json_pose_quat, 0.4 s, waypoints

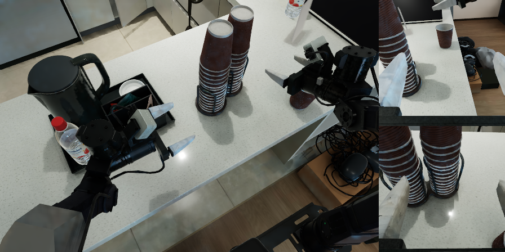R 377 -413 243, 94 12 -31, 12 -99 -1, 84. L 344 -98 254, 3 -100 0, -100 -3 -7, 84. Camera 81 18 736, 44 -24 -87, -47 -88 0
{"right": {"position": [0.377, -0.413, 0.243], "rotation": [0.042, -0.809, -0.045, -0.585], "gripper": 0.084}, "left": {"position": [0.344, -0.098, 0.254], "rotation": [0.474, 0.489, -0.510, 0.526], "gripper": 0.084}}

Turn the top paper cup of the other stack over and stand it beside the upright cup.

{"right": {"position": [0.423, -0.315, 0.323], "rotation": [0.084, -0.759, -0.104, -0.637], "gripper": 0.082}, "left": {"gripper": 0.086}}
